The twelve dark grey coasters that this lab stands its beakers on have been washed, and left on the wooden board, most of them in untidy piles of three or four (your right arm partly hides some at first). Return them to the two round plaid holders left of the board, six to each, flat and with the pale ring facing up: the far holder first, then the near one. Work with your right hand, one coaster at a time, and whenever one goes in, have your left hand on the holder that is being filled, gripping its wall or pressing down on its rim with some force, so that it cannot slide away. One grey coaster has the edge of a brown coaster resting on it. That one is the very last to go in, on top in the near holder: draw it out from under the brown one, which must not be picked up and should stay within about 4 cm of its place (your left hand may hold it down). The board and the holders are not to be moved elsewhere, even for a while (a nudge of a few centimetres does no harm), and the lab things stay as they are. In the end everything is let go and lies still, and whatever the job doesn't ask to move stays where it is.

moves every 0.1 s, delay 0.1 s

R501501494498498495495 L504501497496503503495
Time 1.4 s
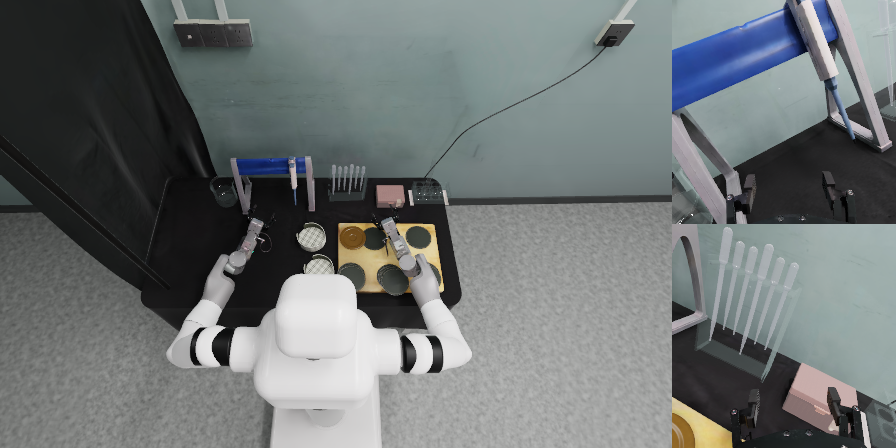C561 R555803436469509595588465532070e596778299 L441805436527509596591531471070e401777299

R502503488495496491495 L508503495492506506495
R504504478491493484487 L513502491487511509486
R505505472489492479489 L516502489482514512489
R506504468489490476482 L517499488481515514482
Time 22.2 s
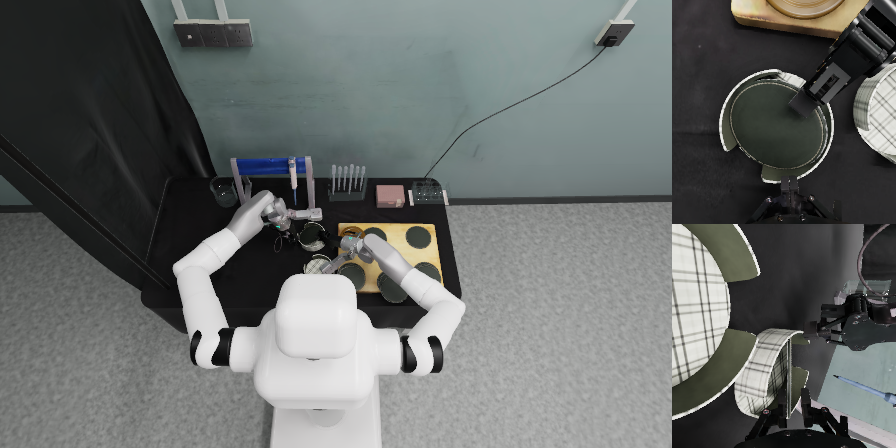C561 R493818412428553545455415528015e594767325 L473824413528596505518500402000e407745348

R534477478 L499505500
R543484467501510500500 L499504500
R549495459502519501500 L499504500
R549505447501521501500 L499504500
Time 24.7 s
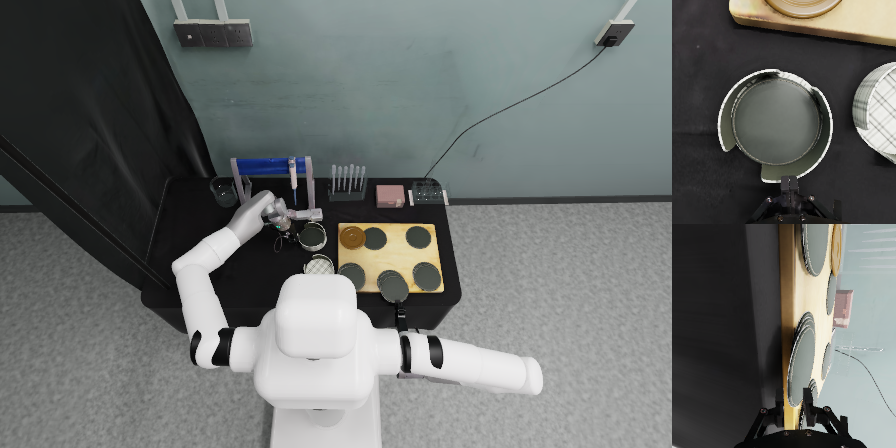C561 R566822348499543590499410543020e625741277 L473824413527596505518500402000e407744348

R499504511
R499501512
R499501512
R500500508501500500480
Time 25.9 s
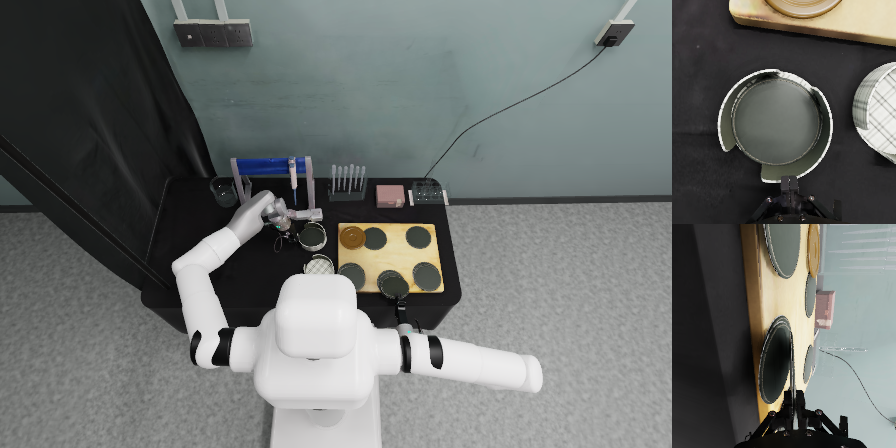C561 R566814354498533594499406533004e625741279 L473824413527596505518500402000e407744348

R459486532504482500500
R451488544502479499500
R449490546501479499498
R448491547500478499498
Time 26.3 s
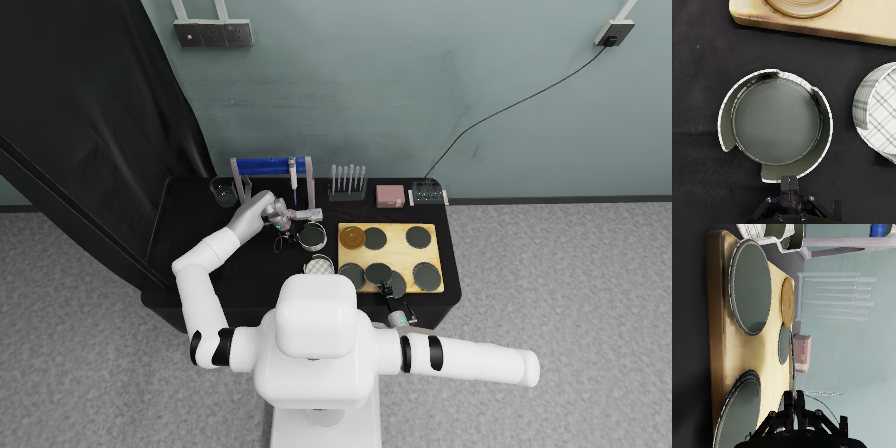C561 R549810366474529592492404527004e624743283 L473824413527596505518500402000e407744348

R448490547500478499498
R449489548501479499498
R449489549501479499498
R449489549501479499498
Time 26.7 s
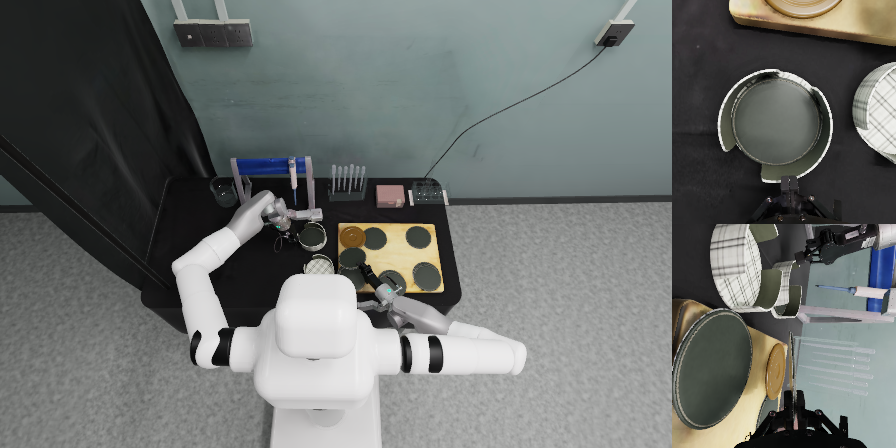C561 R528809383447532578482405527004e621751292 L473824413527596505518500402000e407744348

R450489550501479499498
R450490549500479499498
R450490549500479499498
R463494537497486494498
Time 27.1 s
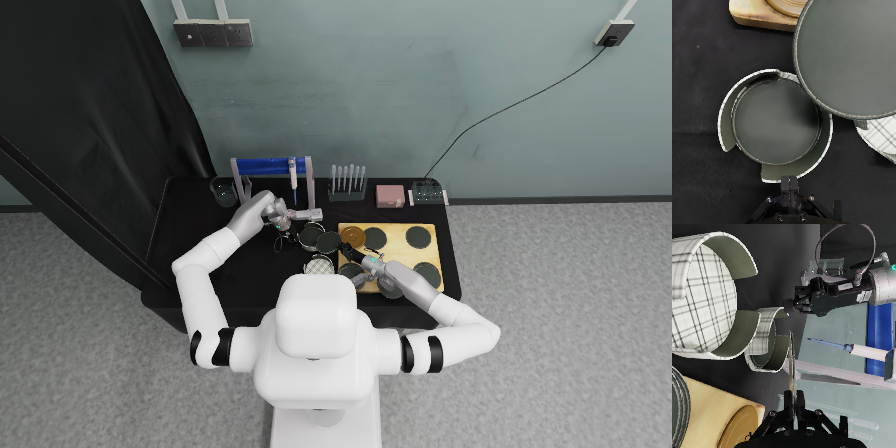C561 R510807399427534560474406522004e612761306 L473824413527596505518500402000e407744348

R476499526494494488498
R484500513494498488498
R488499508495499490498
R495500504497500495497
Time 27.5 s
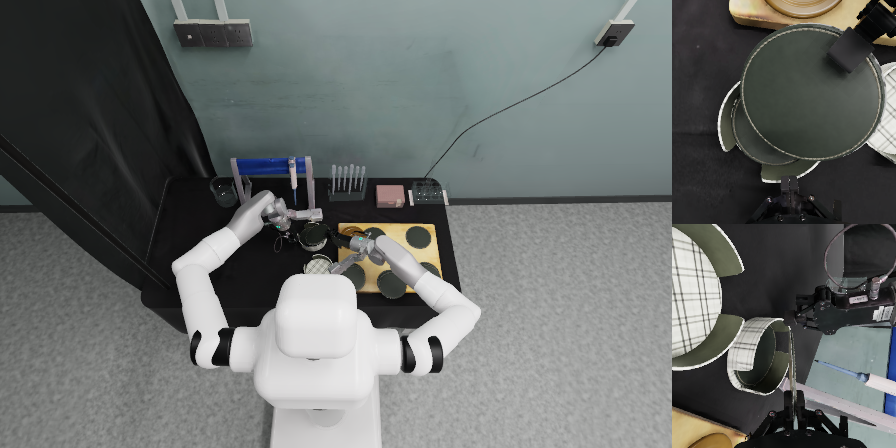C561 R498808409427550546457413527004e602763322 L473824413527596505518500402000e407744348

R497497503
hold
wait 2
R496505503 L499502500
R493510505 L499503500
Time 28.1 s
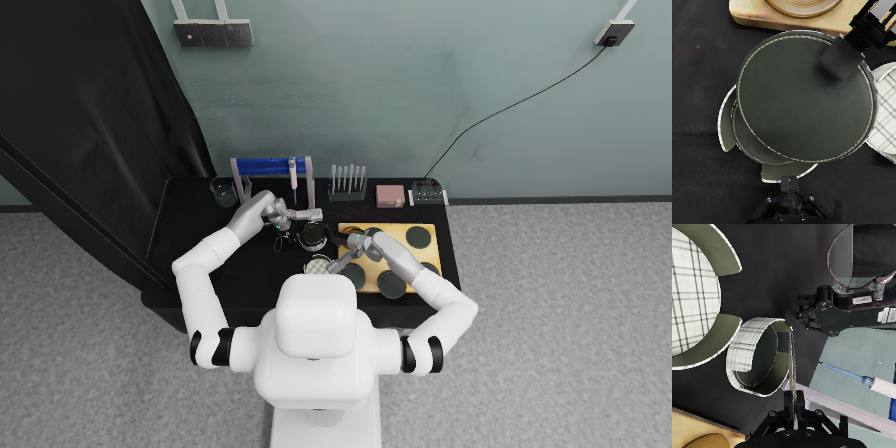C561 R497808410428553545455415528004e599763325 L473824413527596505518500402000e407744348

R489514507 L499504501
R488516508 L499505501
R488514507 L498504500
R491513506 L498504500
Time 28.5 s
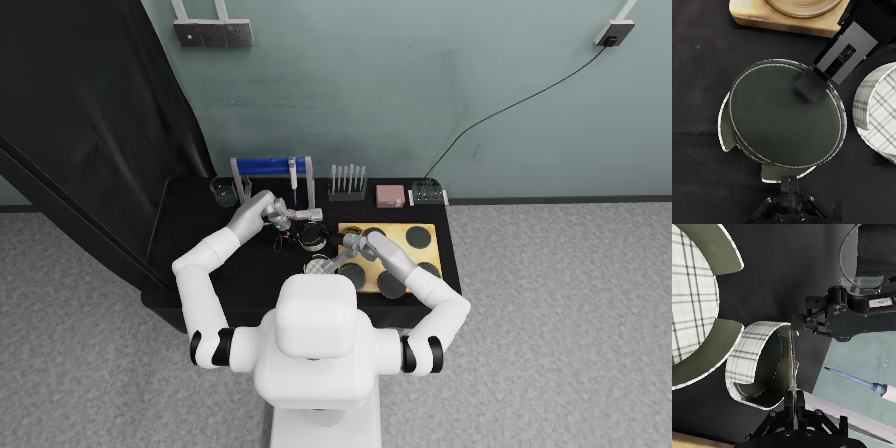C561 R493813413428553545455415528004e595765327 L473824413528596505518500402000e407744348

R493509504 L499504500
R494508503 L499504500
R496504501500499500514 L498504500
R498501500500499500512 L498504500
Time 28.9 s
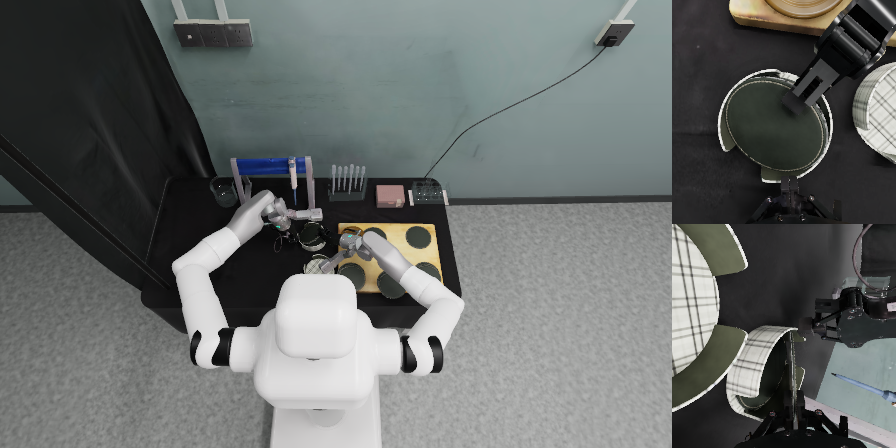C561 R491817415428553545455415528004e592766328 L473824413528596505518500402000e407744348

R500499500500500500510 L499504500
L499504500
R509499494 L498504500
R518500489 L498504500
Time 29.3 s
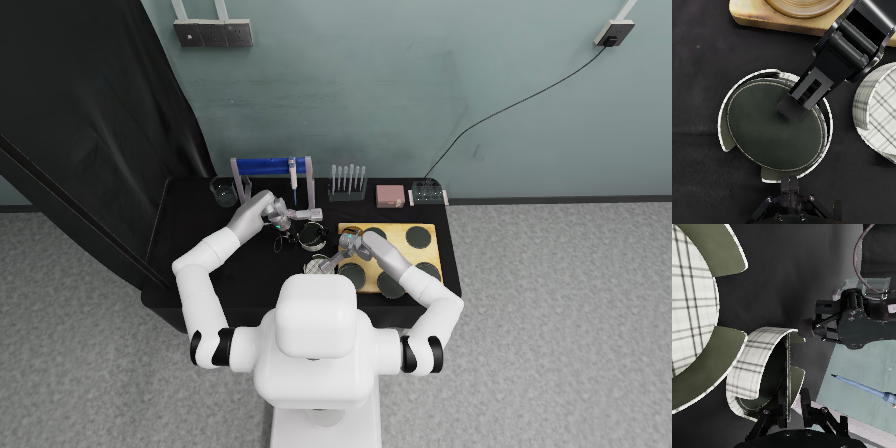C561 R491817415428553545455415528015e591766329 L473824413528596505518500402000e407744348

R529490484 L499504500
R533479480500502500500 L499504500
R542484470502511500500 L498504500
R548496459503518501500 L498504500
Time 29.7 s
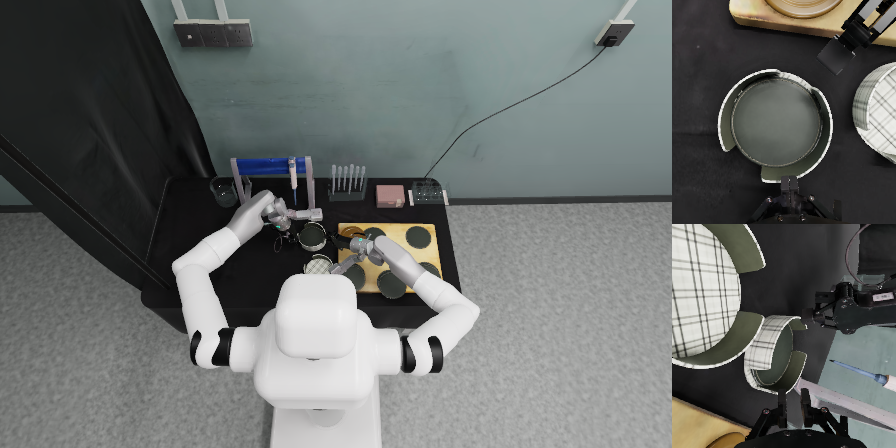C561 R502812408430552548457415529015e603762320 L473824413528596505518500402000e407744348

R549507448501520501500 L499504500
R549508448501520501500 L499504500
R548508448501520501500 L498504500
R549509448500521501500 L498504500
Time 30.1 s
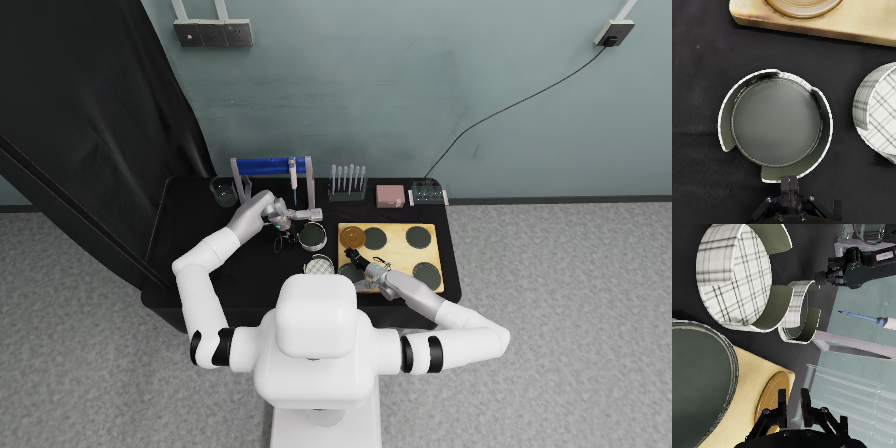C561 R522812391447548569468412536015e617755300 L473824413528596505518500402000e407744348

R549510448500521501500 L498504500
R548511448500520501500 L499504500
R549512448500521501505 L499504500
R549511447500521501505 L498504500
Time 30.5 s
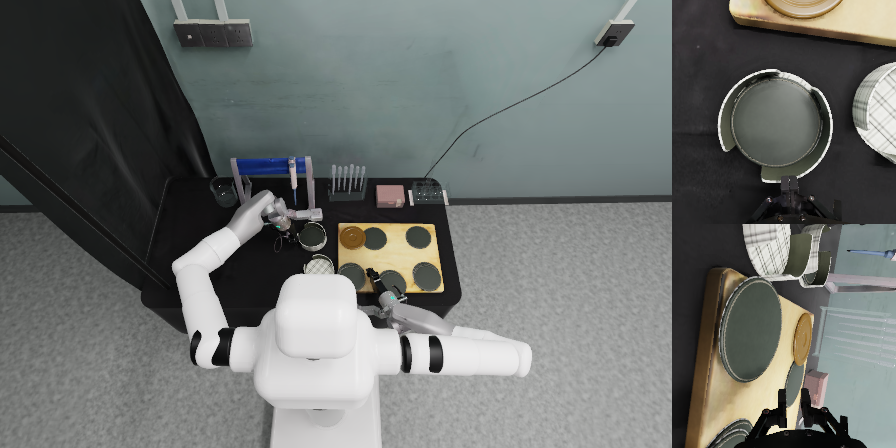C561 R540813375467544583481410540015e623745288 L473824413528596505518500402000e407744348

R546511449499520501500 L498501500
R543511453499518501500 L498499500
R532508465500513501500
R523506475499509500500
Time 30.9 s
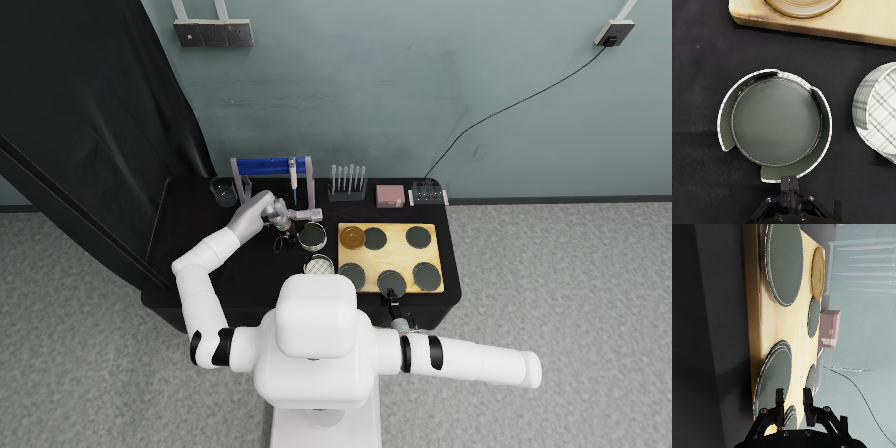C561 R560816355493542591497409542019e625740281 L473824412527596505518500402000e407744348

R512503488499505500500 Le499495502
R503502496 Le499495502
R500500500
hold
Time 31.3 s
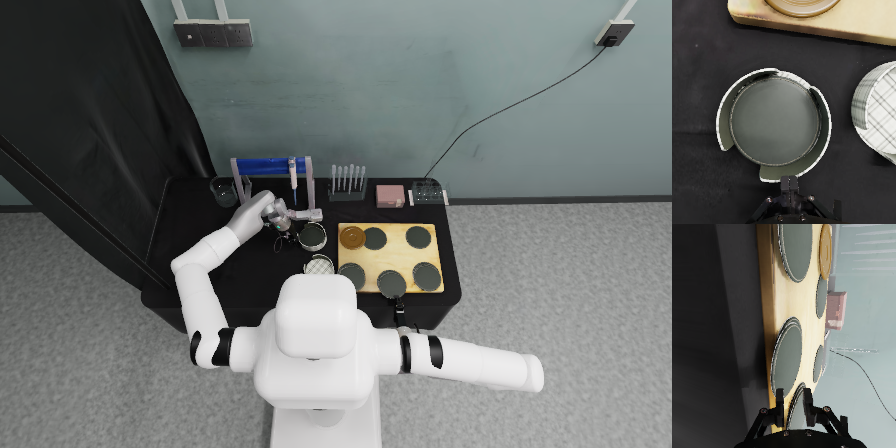C561 R565817350499543590500410543019e625740279 L473824412527596505518500402000e407743348

L499499502
L499499502
L499500502
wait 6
R500510500
R500520501
R500520504
R500514506
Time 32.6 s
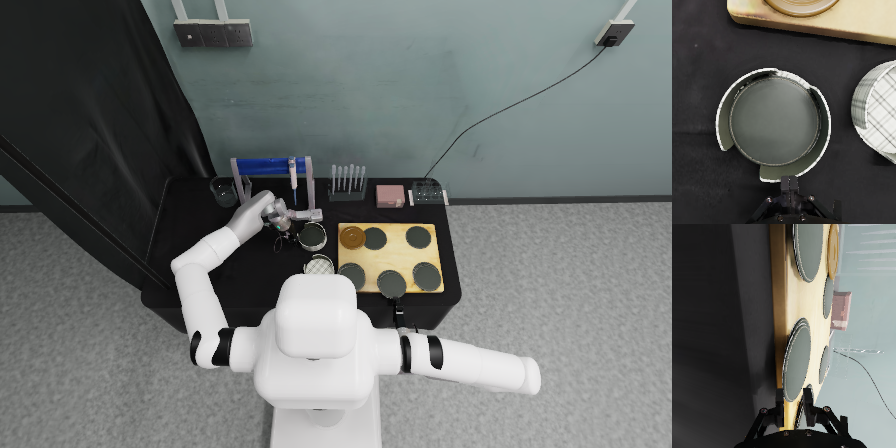C561 R565822351499543590500410543019e624743278 L473824412527596505517500402000e407742349

R499507509
R499504511
R499501512
R499501511
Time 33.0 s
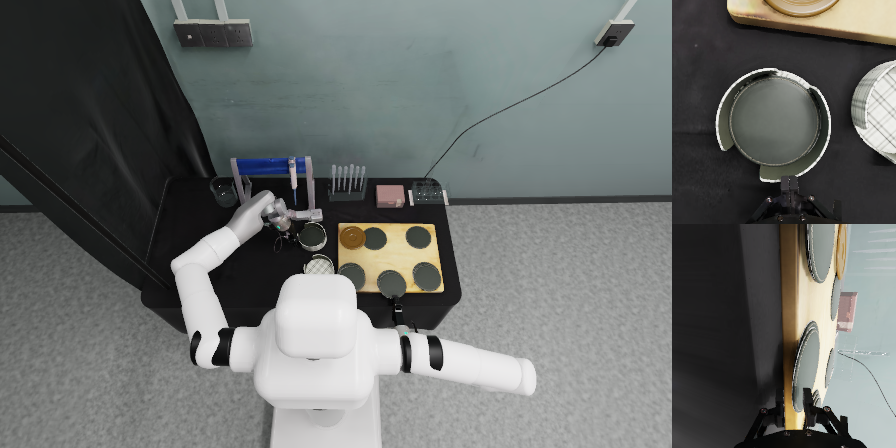C561 R565825353499543590500410543019e623745278 L473824412527596505517500402000e407742349

R499500507501500500481
R500500504501500500481
R500499502501500500489
R500500501500500500494
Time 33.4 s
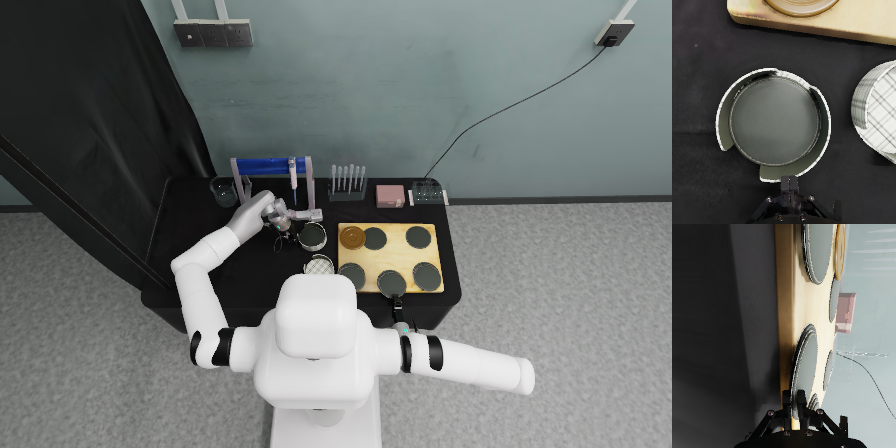C561 R565825356499542591499409542007e623746278 L473824412527596505517500402000e407742349

R500491500500500500495
R500481500500500500495
R498466503509499500495
R497457505518498501495
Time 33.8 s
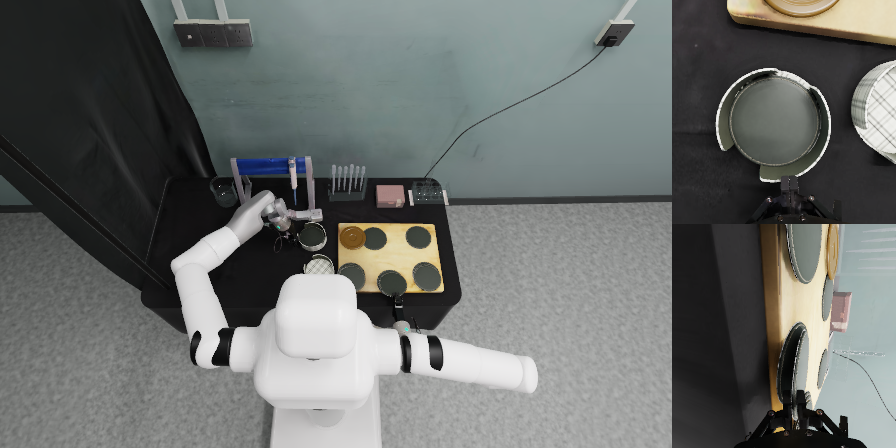C561 R565822356499543591499409543006e624744279 L473824412527596505518500402000e407742349

R479470517513491501500
R461484530505483500500
R451487542502479499500
R449490544501478499497
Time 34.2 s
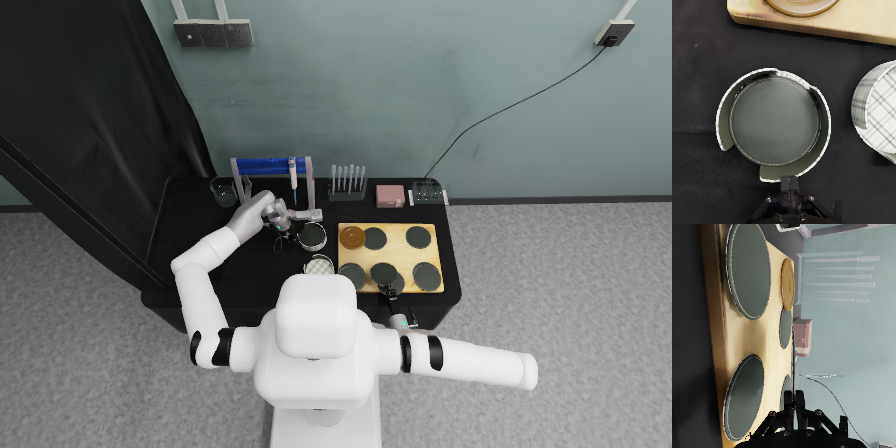C561 R553810365483528594494404527004e624744282 L473824412527596505518500402000e407742349

R449491545500478499497
R449491546500478499497
R449490546501478499497
R450489547501478499497
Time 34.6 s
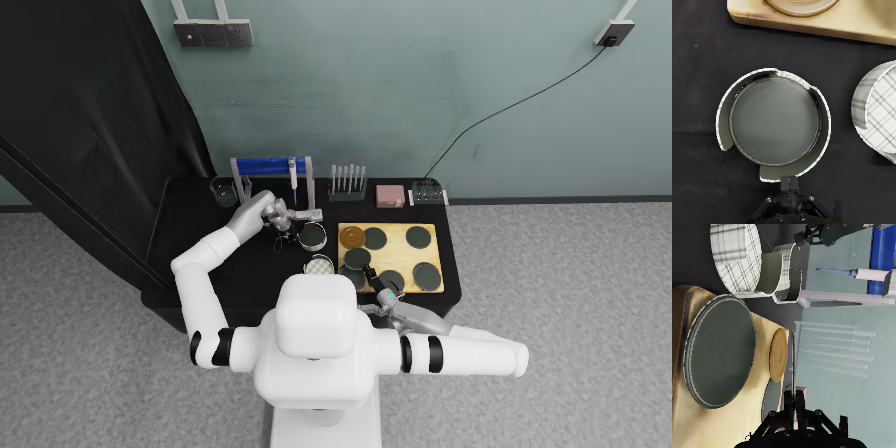C561 R532809381453531583484405527004e621749291 L473824412527596505517500402000e407742349

R450489547500478499497
R450489548500478499498
R450489548500479499498
R451490547500480499498e460522551
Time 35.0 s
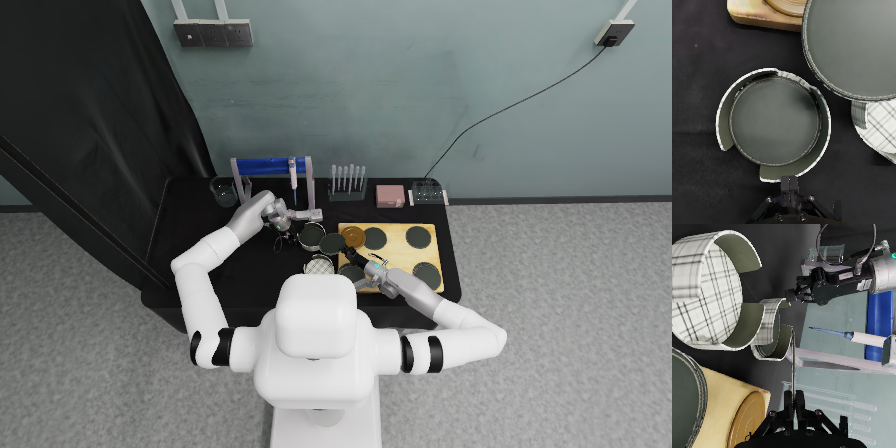C561 R511807398430534562475406523004e613759305 L473824412527596505517500402000e407742349

R463495535497486494498e467512542
R477499525494494488498
R486500513493498488498
R489499506495499491498
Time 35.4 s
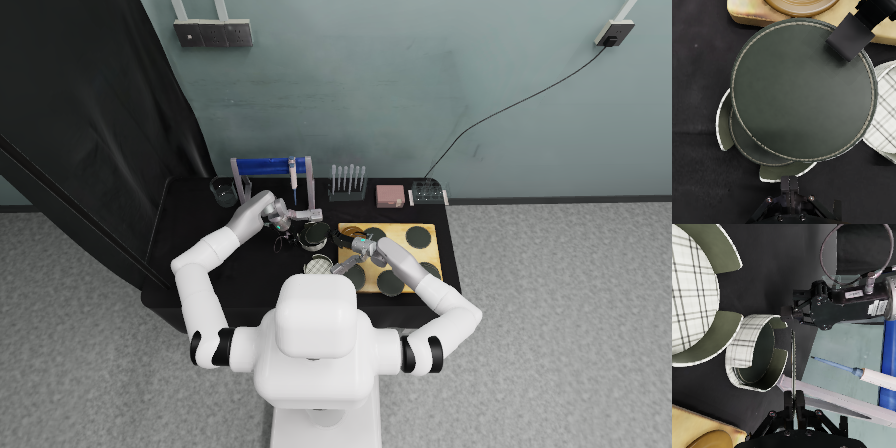C561 R499807410425547547461412525004e602763321 L473824412527596505517500402000e407742349

R495500503498499495498
R497499502
hold
hold
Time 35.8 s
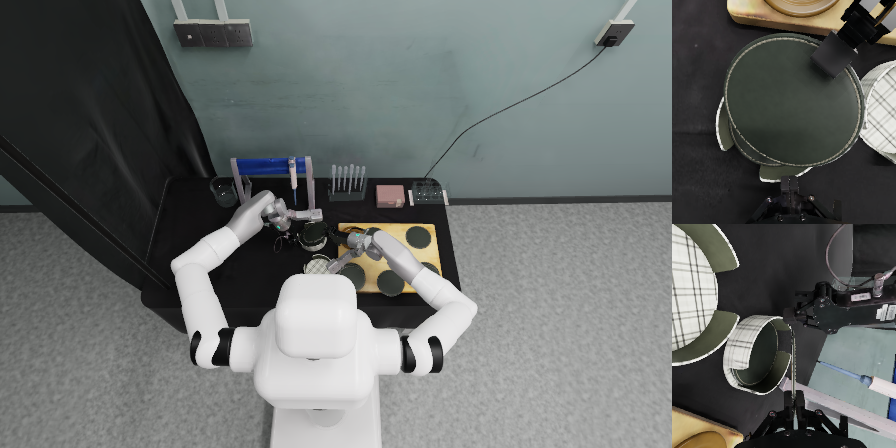C561 R497807411428553545455415527004e600763325 L473824412527596505517500402000e407742349

hold
R495507501 L500501501
R491514504 L500503501
R488518505 L499504501
R488518506 L499504501
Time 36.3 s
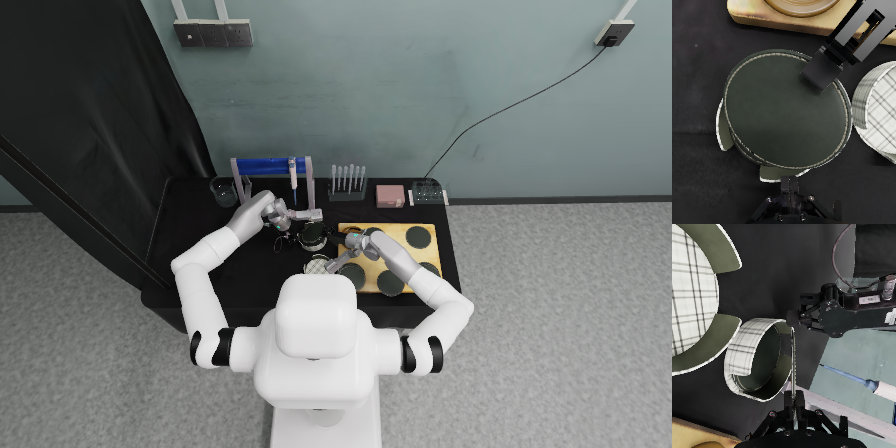C561 R495810412428553545455415527004e597764326 L473824412527596504518500402000e407742349

R490514505 L499504501
R493510504 L499504501
R496505502500500500514 L499504501
R499502500500500500513 L499504501
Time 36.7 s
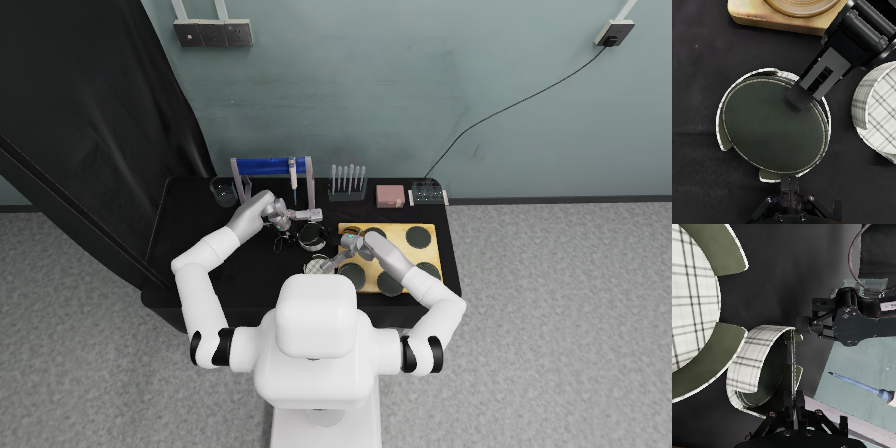C561 R492815414428553545455415527004e593766328 L473824412527596504518500402000e407742349

R500500500500500500510 L499504501
L499504501
R509500495 L499504501
R518500490 L499504501
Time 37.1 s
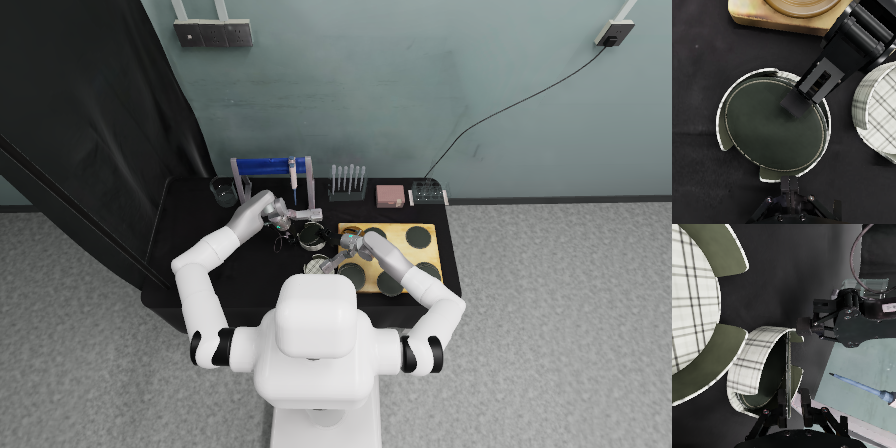C561 R492816414428553545455415527015e594766327 L473824412527596504518499402000e407743349

R527491484500501500500 L499504500
R530480480500502500500 L499504500
R540485472501510501500 L499504500
R547496463502518501500 L499504500
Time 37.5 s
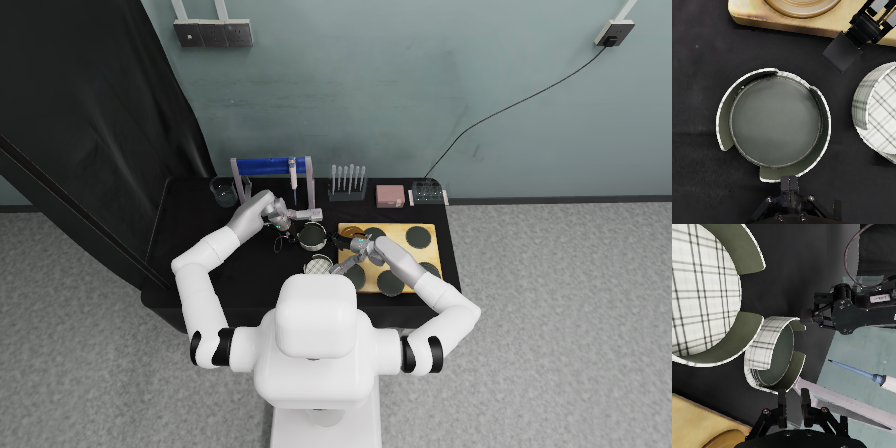C561 R503811408430552548456415529015e603762319 L473824412527596504518499402000e407743349

R549508452501520501500 L499504501
R547509450501520502500 L499504501
R548511451501521501500 L499504500
R548512451500521501500 L499504500
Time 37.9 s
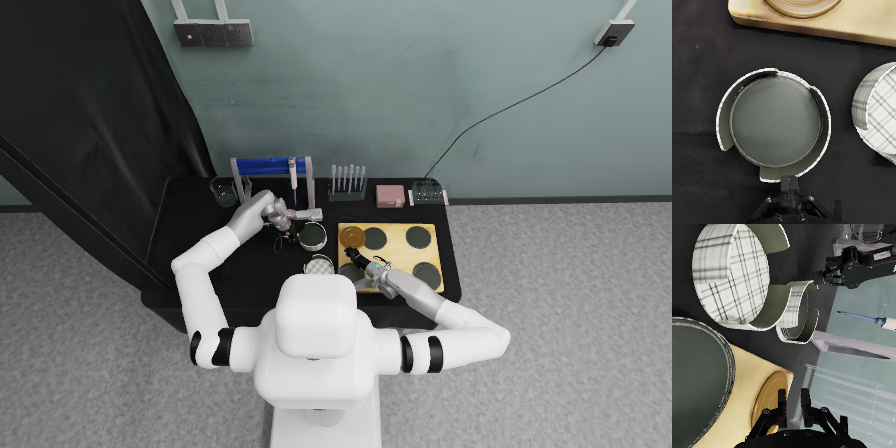C561 R520811394443549567467413536015e616756302 L473824412527596504518499402000e407743349

R547512451500521501500 L499504500
R548513451500521501500 L499504500
R548513450500521501505 L499504500
R548513450500521501505 L499504500
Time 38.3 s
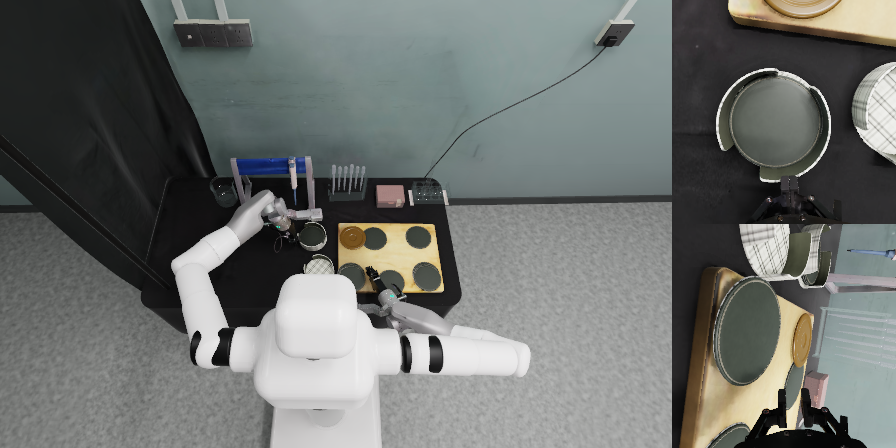C561 R542814375470544584483410541016e623746288 L473824412527596504518499402000e407743349

R545512453500520501500 L499501500
R542512456500519501500 L499498500
R531509468500514501500
R521508476499509500500
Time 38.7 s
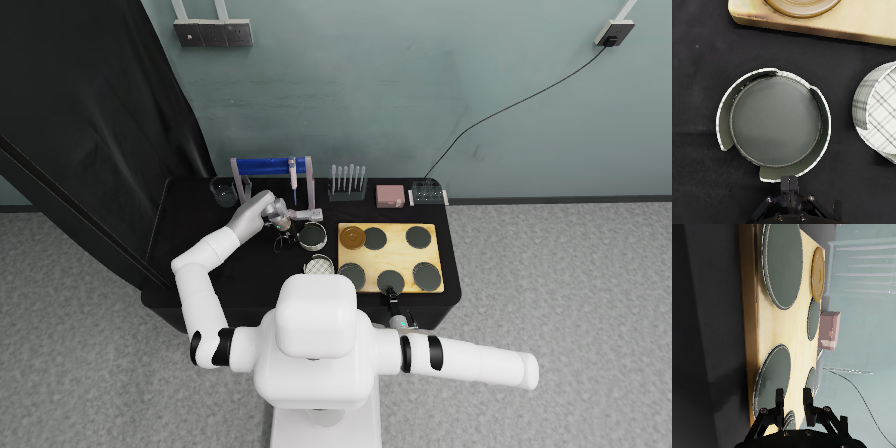C561 R558816359492541591496409541020e624742281 L473824412527596505518500402000e407743349

R511503489500504500500
R504502495
hold
hold
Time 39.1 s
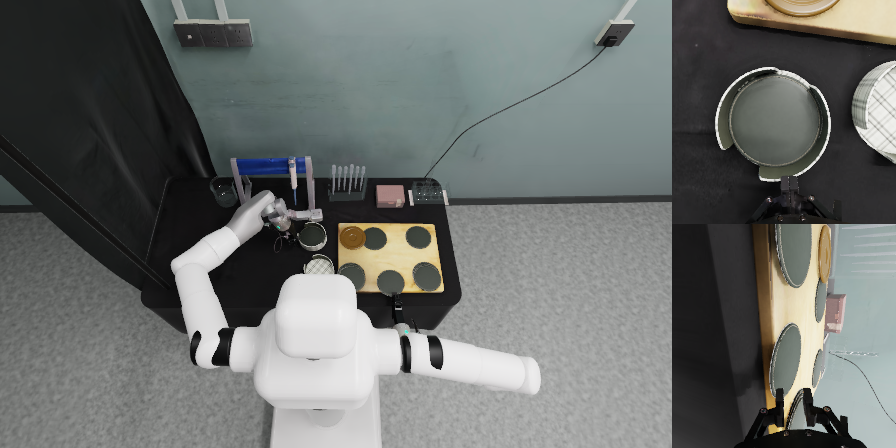C561 R563818353498542591499409542020e624742278 L473824412527596505518500402000e407742349

hold
R500510503 L501499502
R500521505 L503498503
R499520506 L503499503
R500515506 L502500502
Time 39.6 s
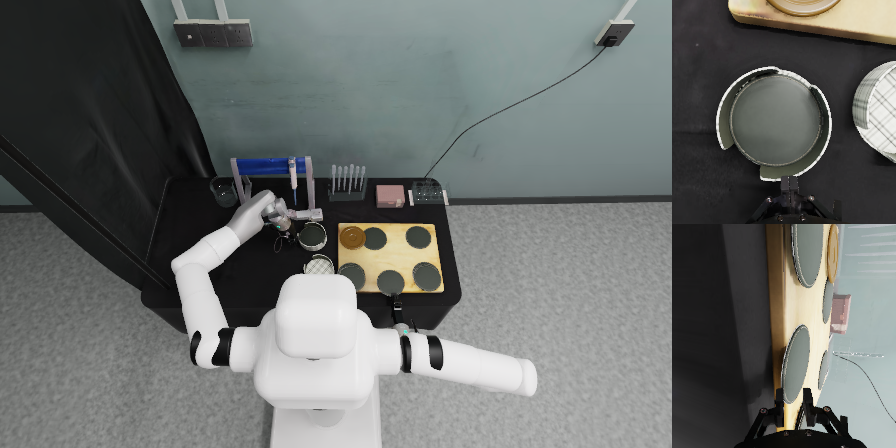C561 R564822354498542591499409542020e623745277 L473824412527596505518500402000e407742349

R499508509
R499504511
R498501512
R499501511
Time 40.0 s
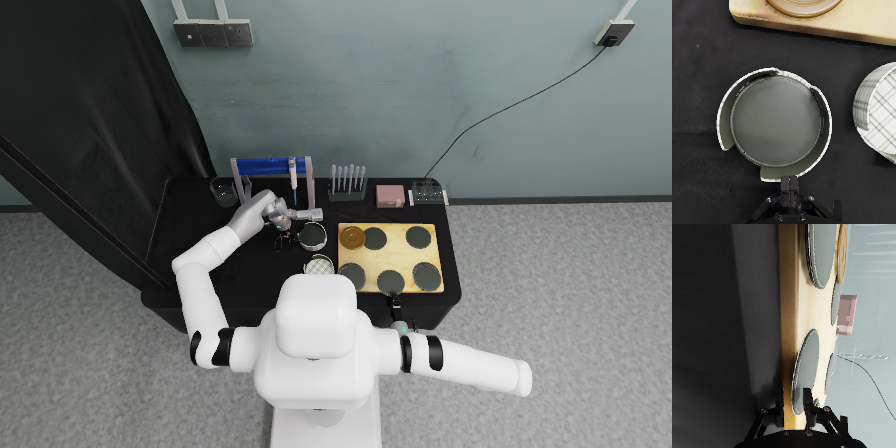C561 R564827358499542591499409542020e622749277 L473824413527596505518500402000e407742349

R499500507500501500480
R499499503500501500480
R499499501500500500489
R500500500500500500493
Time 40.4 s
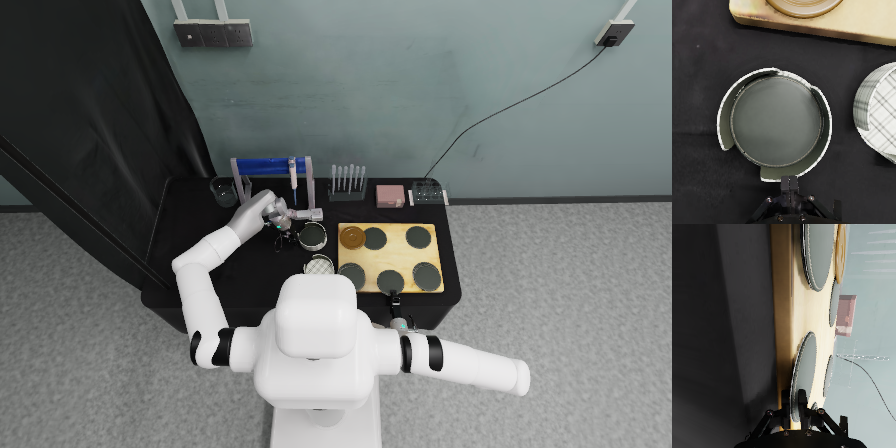C561 R563826360499542591499409542008e621749278 L473824413527596505518500402000e408742349

R500491500500500500493
R500482500499500500493
R500467502508500500493
R499457503516499500494
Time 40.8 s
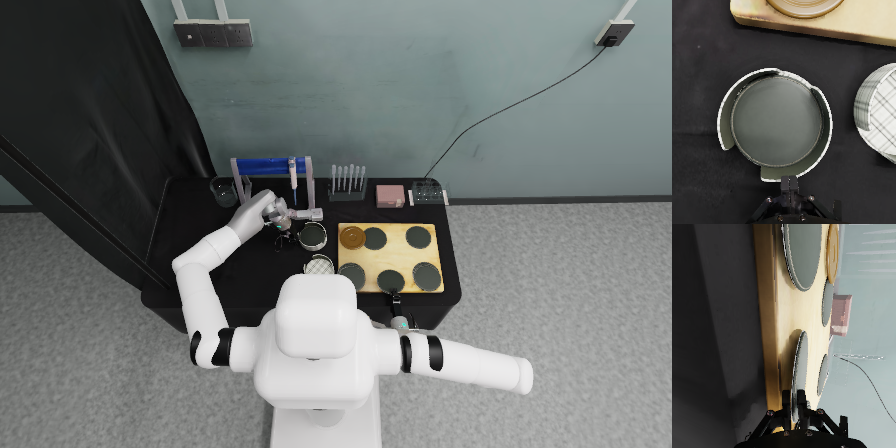C561 R563821361499540592500408540006e623747279 L473824413527596505518500402000e408742349

R481468513512491500500
R463479527507483500500
R452486539503479500500
R449493542501477499497
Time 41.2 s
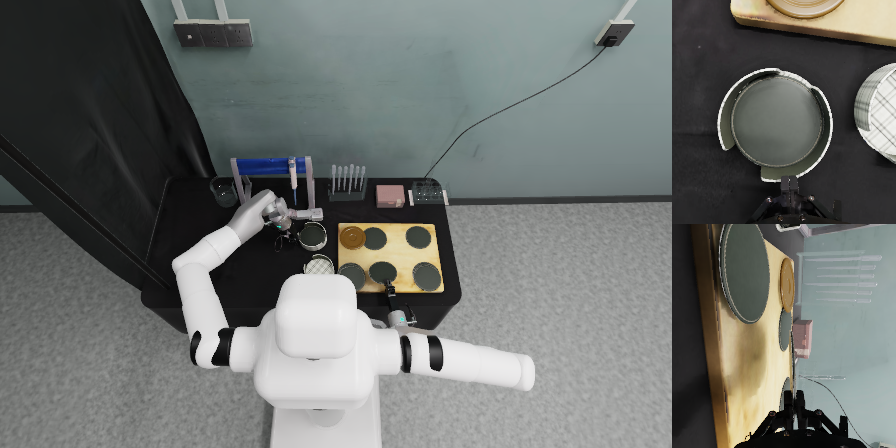C561 R553811368483528595495404528004e623746281 L473824413527596505518500402000e408742349

R448493545500477499497
R449494545500477499497
R448492545501477499497
R448493545501477499497
